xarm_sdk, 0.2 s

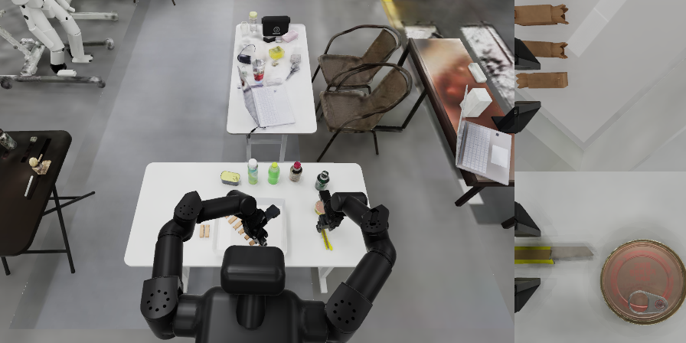R 458 -325 28, 0 0 -100, 19 -98 0, 43. L 362 -17 57, -14 -14 -98, -68 -70 20, 34. Camera -91 -18 1378, 54 2 -84, 4 -100 0
right.set_servo_cartesian([457.8, -325.4, 28.2, 179.8, 0.0, 11.1])
right.set_gripper_position(343)
left.set_servo_cartesian([362.3, -17.5, 57.1, 168.5, 0.0, -44.1])
left.set_gripper_position(273)

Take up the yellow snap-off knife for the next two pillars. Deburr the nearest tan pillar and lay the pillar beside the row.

right.set_servo_cartesian([458.1, -324.8, 26.9, 179.8, 0.1, 11.2])
right.set_gripper_position(337)
left.set_servo_cartesian([362.3, -17.4, 56.8, 168.5, 0.0, -44.0])
left.set_gripper_position(266)
